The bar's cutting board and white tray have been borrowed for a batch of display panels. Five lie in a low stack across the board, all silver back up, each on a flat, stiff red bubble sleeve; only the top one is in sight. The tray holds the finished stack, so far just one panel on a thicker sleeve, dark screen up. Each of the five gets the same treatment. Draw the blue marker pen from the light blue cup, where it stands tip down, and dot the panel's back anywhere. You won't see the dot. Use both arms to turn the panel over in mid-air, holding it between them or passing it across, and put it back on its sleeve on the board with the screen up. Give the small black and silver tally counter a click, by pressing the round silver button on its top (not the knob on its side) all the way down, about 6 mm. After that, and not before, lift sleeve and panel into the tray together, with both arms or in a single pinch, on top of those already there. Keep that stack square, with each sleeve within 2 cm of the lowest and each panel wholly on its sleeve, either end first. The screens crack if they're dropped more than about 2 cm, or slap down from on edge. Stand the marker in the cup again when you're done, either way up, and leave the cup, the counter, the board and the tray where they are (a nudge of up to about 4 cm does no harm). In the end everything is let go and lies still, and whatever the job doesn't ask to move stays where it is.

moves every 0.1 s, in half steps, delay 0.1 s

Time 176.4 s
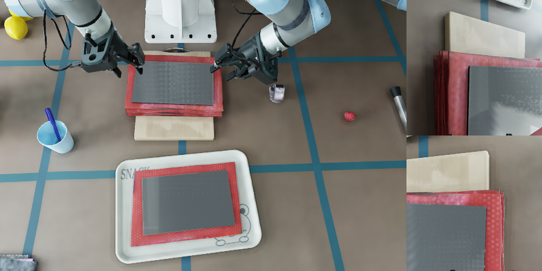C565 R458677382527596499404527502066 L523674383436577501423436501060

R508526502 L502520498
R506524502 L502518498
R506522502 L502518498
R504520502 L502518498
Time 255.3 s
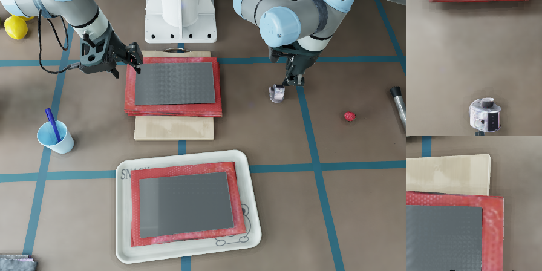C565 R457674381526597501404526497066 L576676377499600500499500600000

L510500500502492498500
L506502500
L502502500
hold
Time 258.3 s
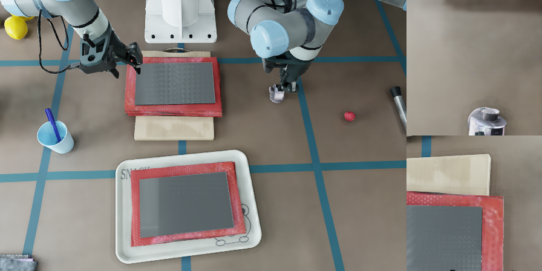C565 R457674381526597501404526497066 L573683377500600501495499600001

L500454502498500500540
L500454502498502500540
L500454504500502500531
L500464502500502500520
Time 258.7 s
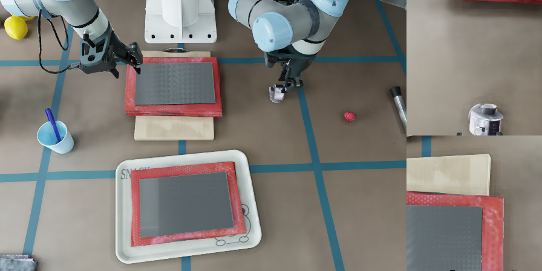C565 R457674381526597501404526497066 L573677378500600500496500600041

L500476502500500500520
L500486502500500500507
L500492500
L500496500
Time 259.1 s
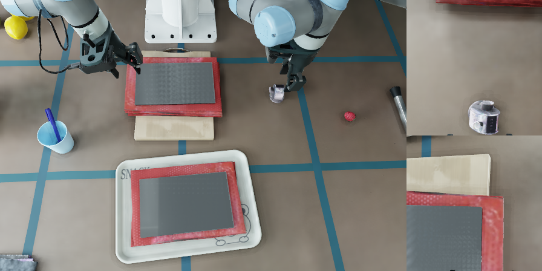C565 R457674381526597501404526497066 L573675378500600500496500600060

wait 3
L498500500
L494502500500496502500
L488504500500490504500
L482508499498482508500
L472510499498476512500
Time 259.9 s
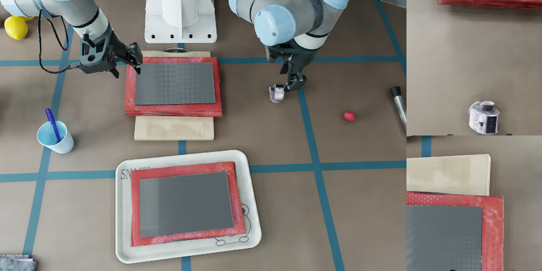C565 R457674381526597501404526497066 L573674378499600500493500600060

L464512499497468514500
L458516500499462518500
L452516500499456520500
L444516502501450524500
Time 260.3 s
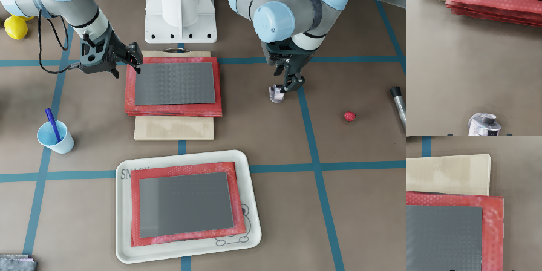C565 R457674381526597501404526497066 L568676377493600498480500598060

L438516502503444526500
L432516503505440528500
L428516503509438530500
L424514505511434532500
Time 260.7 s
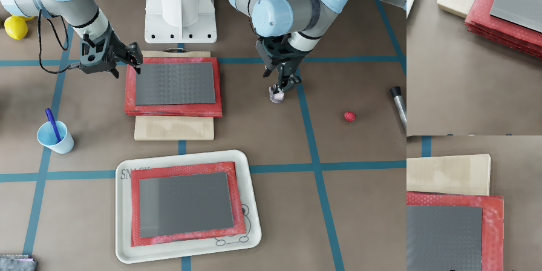C565 R457674381526597501404526497066 L560677377483598496458496591060

L420512507515432535500
L418508509517432535500
L415504513521432535500
L413502515525432535500
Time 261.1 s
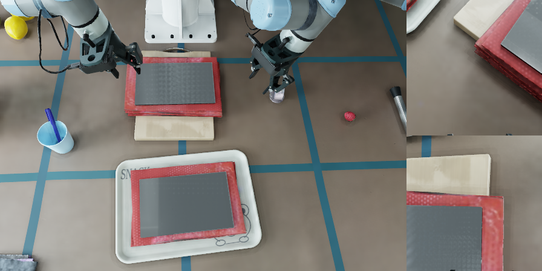C565 R457674381526597501404526497066 L551678377470595495436484575060

L413500517527432535500
L415496517531434535500
L417494519533436535500
L419492519535440535500
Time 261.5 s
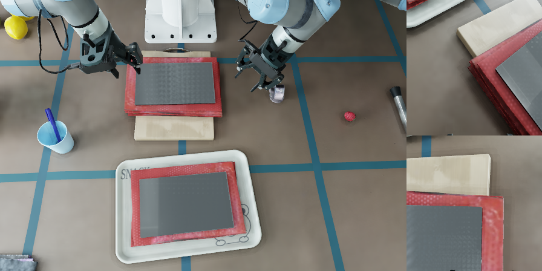C565 R457674381526597501404526497066 L540678379457590495421466551060

L423490521535444533500
L427488521535448531500
L431488521535452529500
L437486522533458525500
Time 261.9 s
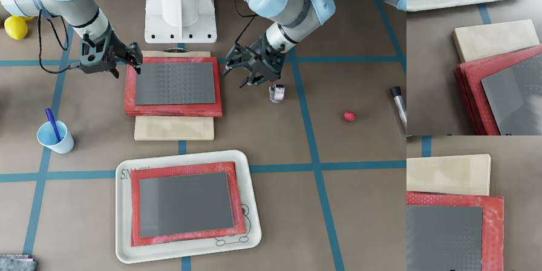C565 R457674381526597501404526497066 L531676381446584496418449526060

L443488520531462523500
L451488518529468521500
L459490516525474517500
L469492515520480513500
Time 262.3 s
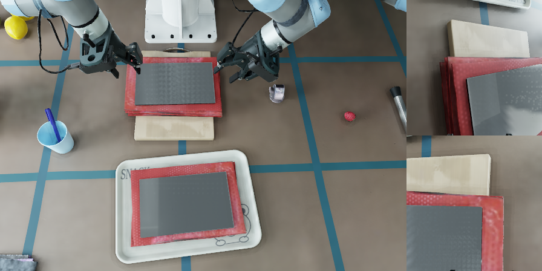C565 R457674381526597501404526497066 L524674382439579497421439507060

L478494511516486509500
L486498509510490506500
L492500506506494504500
L496502506
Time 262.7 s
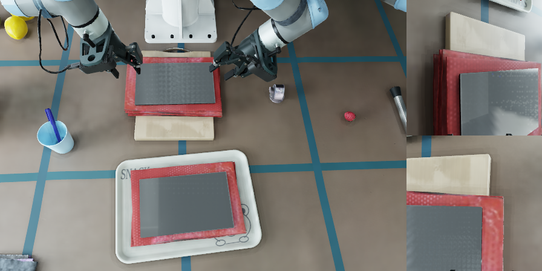C565 R457674381526597501404526497066 L522673383436577498423436499060

L500502504
L500504502
hold
hold
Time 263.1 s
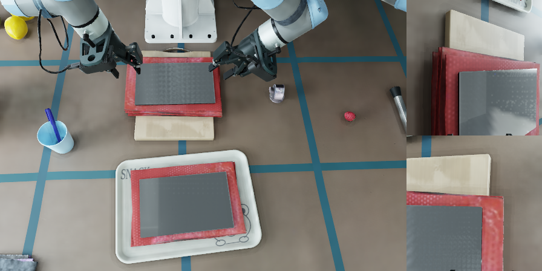C565 R457674381526597501404526497066 L521673384435576498424435498060

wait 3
R500510500 L502508500
R502522500 L500516500
R502532500 L500522500
R502540500 L500526500
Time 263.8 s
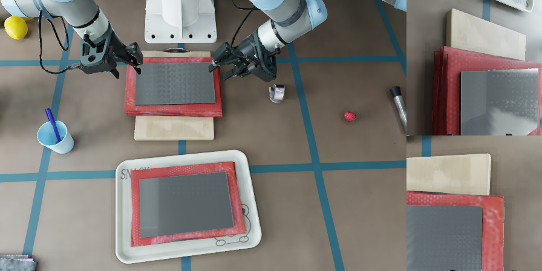C565 R457676381526597501404526497066 L521675384435576498424435497060

R504542500 L498528500
R504542500 L498528500
R504536500 L498522500
R504532498 L500522500
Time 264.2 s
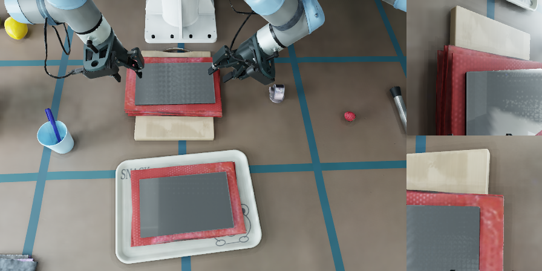C565 R457681382526597501404526497066 L521678384435576498424435498060

R502530498 L500524500
R502526498 L498522500
R504522498 L498522500
R506516500 L494516500
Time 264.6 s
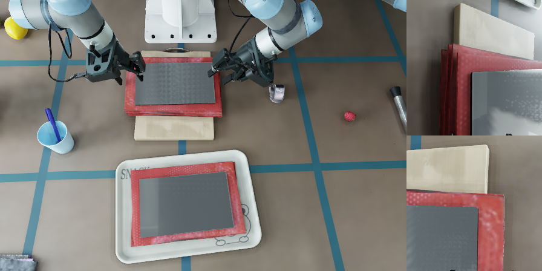C565 R458684381526597501404526497066 L521681384435576498424435498060

R508510500 L492510500
R512506500 L488506500
R514504501 L482502499
R512502500 L484498499
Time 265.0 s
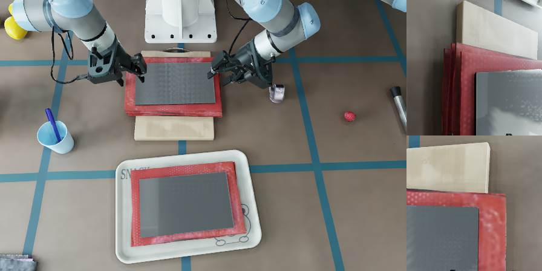C565 R459685382526597501404526497066 L521683384436577498424436498060

R512502498 L484498499
R512502498 L484498499
R508502498 L488498500
R508502500 L488498498
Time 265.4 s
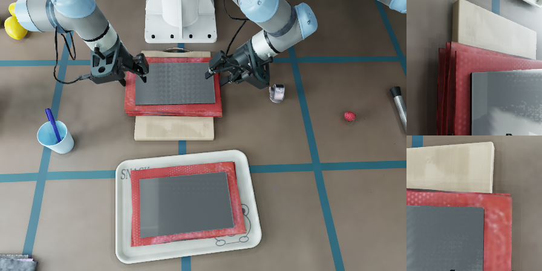C565 R460685382526596501404526497066 L519683384436577498424436498060

R508500500 L488496498
R506500500 L488496500
R504500500 L488496500
R502498500 L490494500
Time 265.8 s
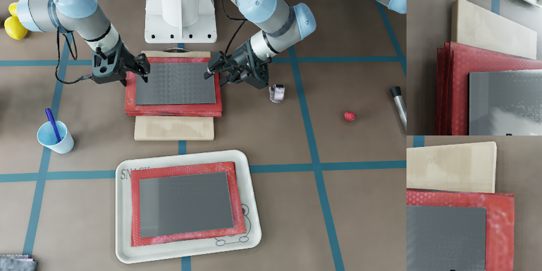C565 R461685382526597501404526497066 L519683384436577498423436497060

R502496500 L492492500
R502484500 L492480500
R502472500 L492468500
R502474500 L492468500
R502478498 L494474498
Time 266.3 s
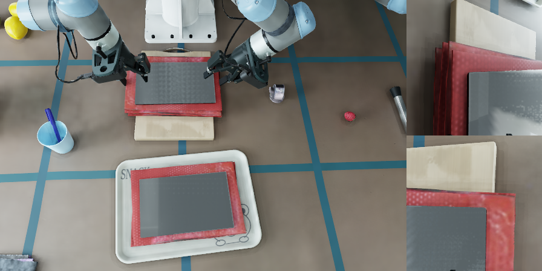C565 R461684382526597501403526497066 L518681384436577498423436497061

R502484496 L494480498
R502490496 L494486498
R502492496 L494488498
R502494496 L494490498
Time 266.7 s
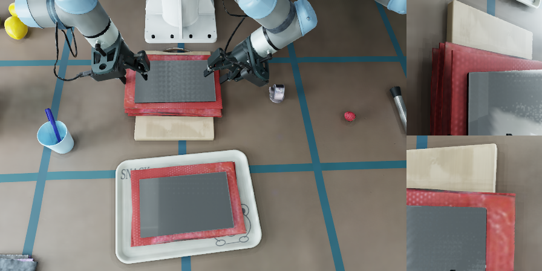C565 R461683382526597501403526497066 L518680384436577498423436497061

R502494498 L494492498
R502496498 L494494500
L494496500
L496496500
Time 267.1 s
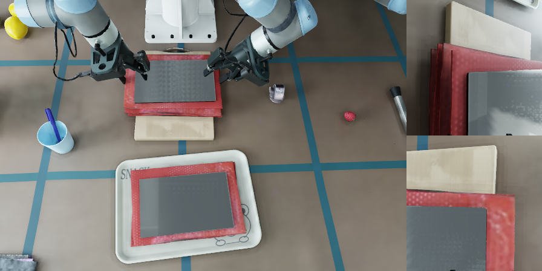C565 R461682381526597501403526497066 L518679384436577498423436497061

L496498500
L496498500
L496498500
L496498500
L496498500
L496498500
L496498500
L496498500
R504494490 L496492490
R505488480 L499488480
R505488468 L499488468
R507490462 L501490462
R508492456 L502492458
R508496454 L502496456
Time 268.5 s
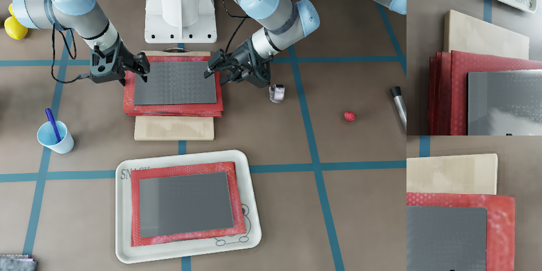C565 R461681378526597501403526497066 L518678380436577498423436497061

R508498452 L502496454
R508498452 L502498454
R508500452 L502498454
R508500452 L502500454500498500500
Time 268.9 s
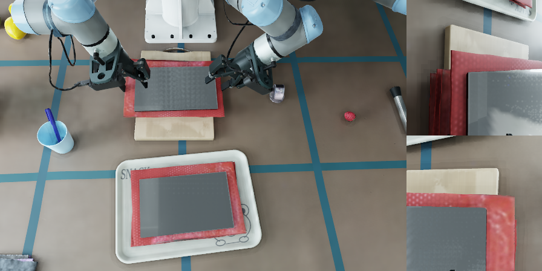C565 R462680372526597501403526497066 L519677375436577498423436497061

R508500452500498500500 L502500454
R508500452 L502500454
R508500452 L502500454
R508500452 L502500454
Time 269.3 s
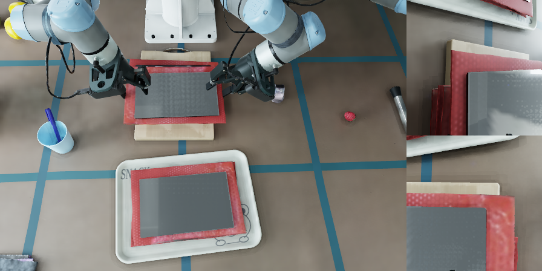C565 R463680366526597501403526497066 L520677369436577497423436497061

R508500452 L502498454
R508500450 L502498454
R508500450500498498500 L502498452
R508498450 L502500452
